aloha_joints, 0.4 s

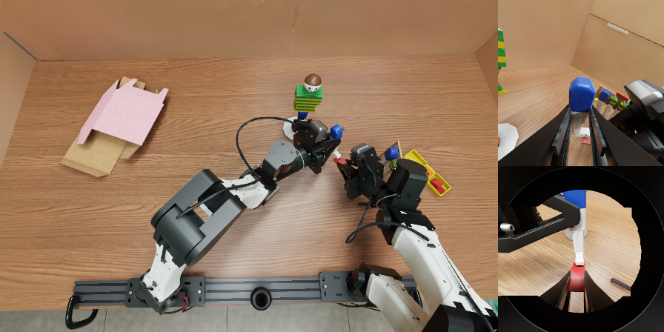R joints -12 66 21 4 -32 -25, 306 -230 96, 76 37 -54, 45 -89 2, 18. L joints -46 123 61 60 16 -21, 356 -193 151, 46 -89 -3, -82 -44 36, 25. Camera 55 32 784, 35 -1 -94, -3 -100 0
[-0.795, 2.151, 1.062, 1.046, 0.286, -0.361, 0.26, -0.218, 1.159, 0.371, 0.076, -0.556, -0.437, 0.20]

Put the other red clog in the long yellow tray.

[-0.771, 2.162, 1.056, 1.028, 0.236, -0.335, 0.16, -0.244, 1.121, 0.366, 0.042, -0.589, -0.454, 0.12]
